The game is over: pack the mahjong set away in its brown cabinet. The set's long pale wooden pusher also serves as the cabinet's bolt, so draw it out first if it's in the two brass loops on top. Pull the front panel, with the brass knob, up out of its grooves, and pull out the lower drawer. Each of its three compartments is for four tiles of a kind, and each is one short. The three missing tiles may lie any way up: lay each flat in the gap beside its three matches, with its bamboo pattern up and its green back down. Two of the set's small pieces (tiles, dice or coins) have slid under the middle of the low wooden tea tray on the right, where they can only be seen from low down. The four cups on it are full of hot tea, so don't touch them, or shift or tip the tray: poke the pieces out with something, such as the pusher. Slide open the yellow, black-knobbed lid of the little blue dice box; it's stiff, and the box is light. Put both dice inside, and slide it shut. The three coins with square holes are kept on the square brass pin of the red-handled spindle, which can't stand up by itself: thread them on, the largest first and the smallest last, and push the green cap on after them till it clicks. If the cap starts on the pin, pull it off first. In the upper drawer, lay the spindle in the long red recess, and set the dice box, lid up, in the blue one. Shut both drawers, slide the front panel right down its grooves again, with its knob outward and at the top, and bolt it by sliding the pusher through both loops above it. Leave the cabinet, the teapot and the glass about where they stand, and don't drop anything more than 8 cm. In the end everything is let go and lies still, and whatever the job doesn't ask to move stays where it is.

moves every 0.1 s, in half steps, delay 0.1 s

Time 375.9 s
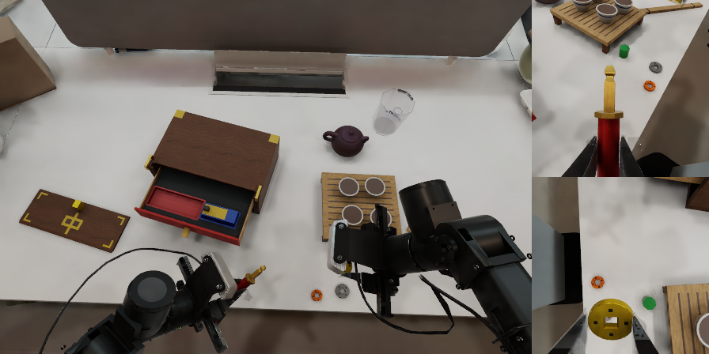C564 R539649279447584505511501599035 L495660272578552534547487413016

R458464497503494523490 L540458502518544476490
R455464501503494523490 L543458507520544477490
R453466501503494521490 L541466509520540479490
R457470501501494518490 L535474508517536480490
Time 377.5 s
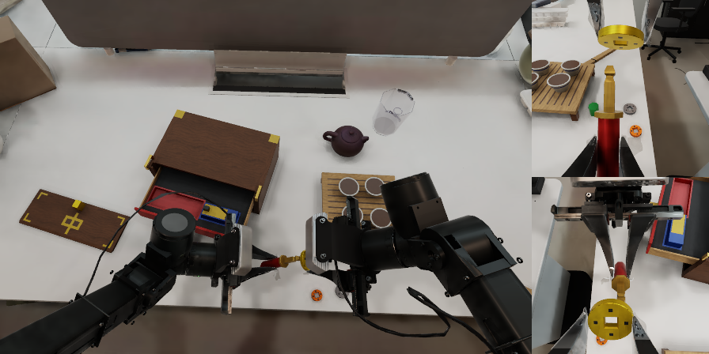C564 R523637279428569503503499600035 L510653280596528500501499400016

R492496501 L502490488501508494490
R494496501 L502492488501508494490
R496498501 L502492488501508494490
L501496492501506496490
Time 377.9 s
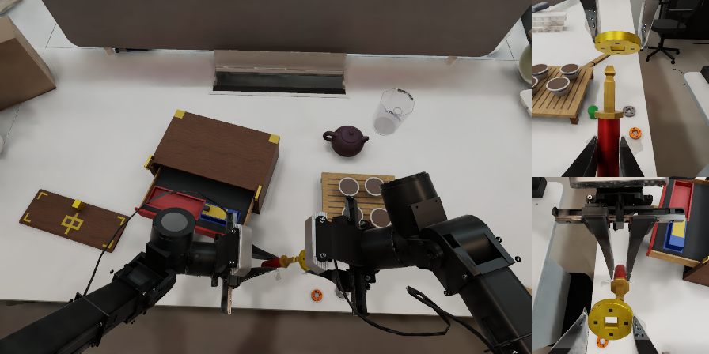C564 R523637279427568502502500600035 L510652280596527499499500400016

L501498496
hold
hold
hold
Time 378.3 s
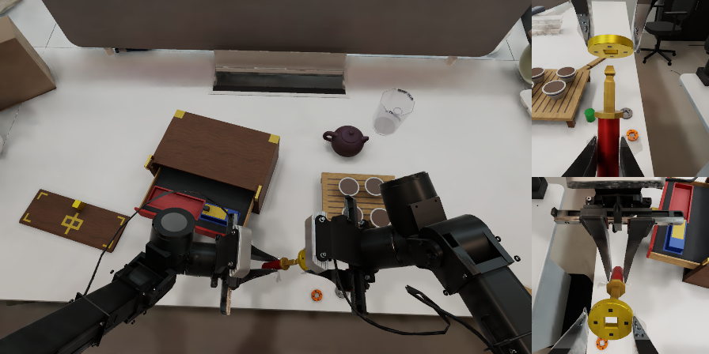C564 R522637279426568502502500600035 L510651279597525497497500400016

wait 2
R496504499500502498490
R492510501501502496490
R496510499
R502508500501504494490
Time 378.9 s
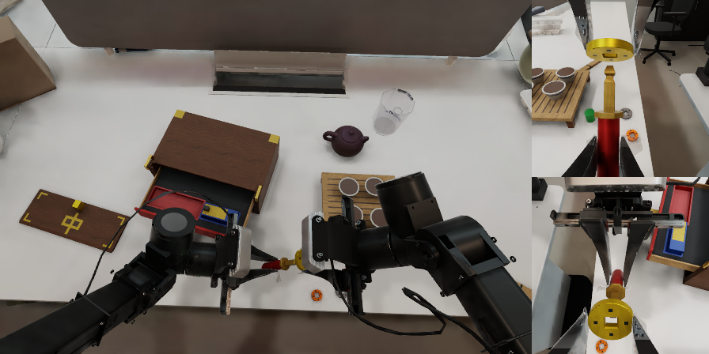C564 R521637279426567502502500600035 L510651279597525497497500400016

R500512502
R496514501
R494514501
R494516501
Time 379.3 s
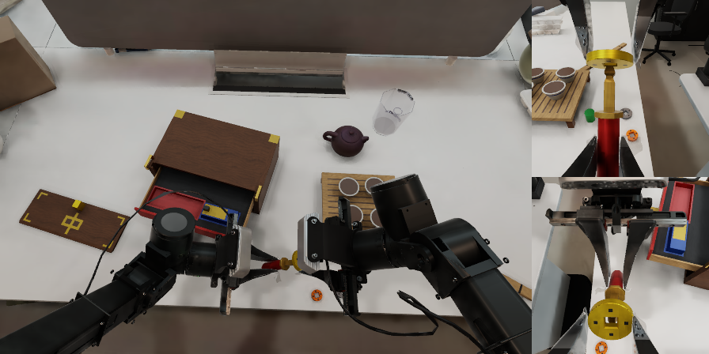C564 R520639279427568502503500600035 L510652279597525497497500400016

R488522500
R484526499 L502496500
R478528499 L504490499
R472530496 L507484497505504497490
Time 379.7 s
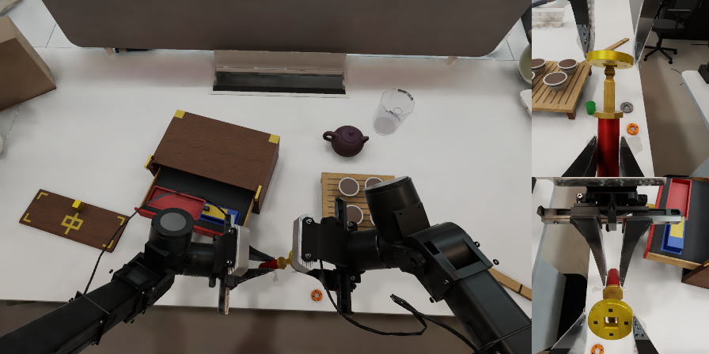C564 R519641280428569505505498600035 L509654280596528499499497400016

R475524490496496501490 L509482493507506495490
R478514486495494503490 L511474492509508491490
R480508485495492503514 L514470490510510489490
R480508483495492503511 L516468490510510489490
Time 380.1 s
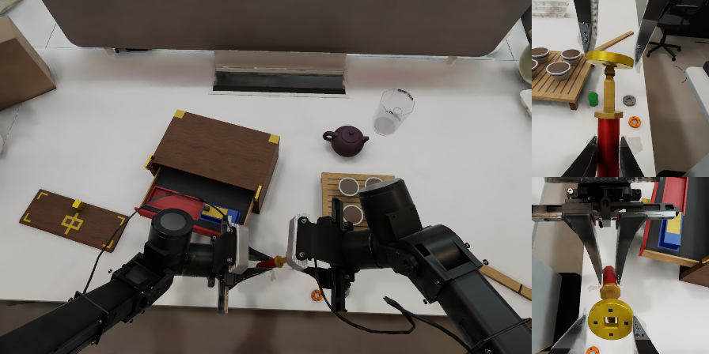C564 R518644281429570507507497600035 L508656280595531501502495400016

R482508483495492503508 L514468490510510489490
R498504498 L496504501
L491520507493494507490
L493516505495494505490
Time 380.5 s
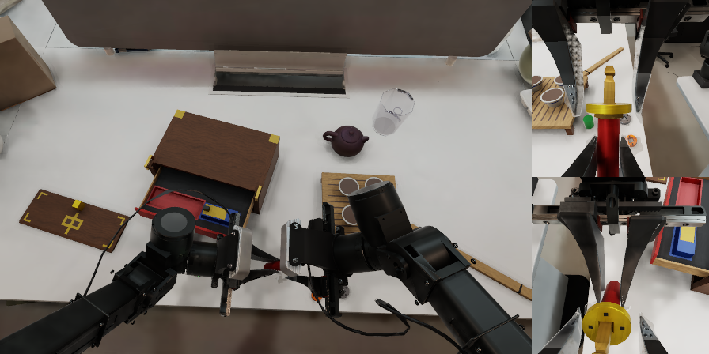C564 R515645279427569502503500600045 L511650278597524495495502400016

R518482499 L495512505497496504490
R537464498 L497506504
R545450495 L500504502
R544446491
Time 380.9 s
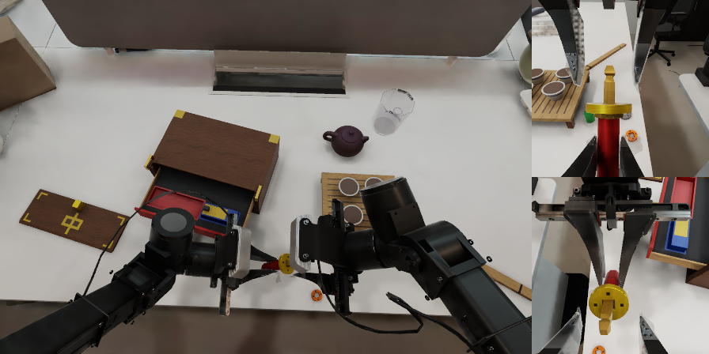C564 R520641280428569503504500600045 L510651279597525497497500400016

R549468483499494492500
R554488478501490482500
R556502476501486478500
R556506480504486474500
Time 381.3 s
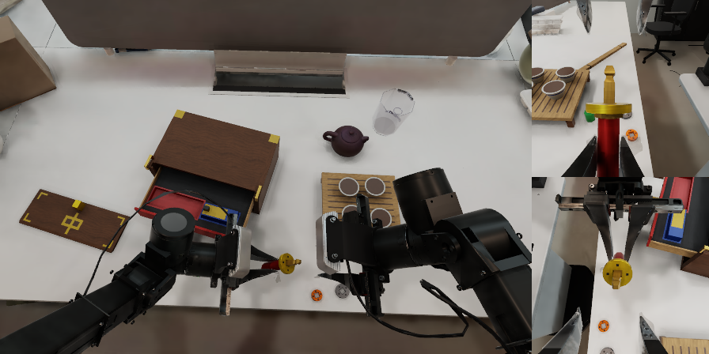C564 R529635278431573501501499600045 L510651279597526497497500400016

R553516482504486474495
R551524482504486474495
R543532486502486474500
R532536489502486474500
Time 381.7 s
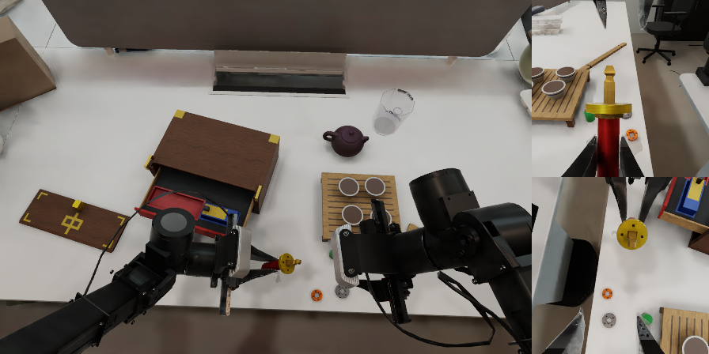C564 R538638275442581499492496600040 L510651279597526497497500400016

R524544492502486474500
R519548493502486474500
R517554497504488474500
R517556497504488474500
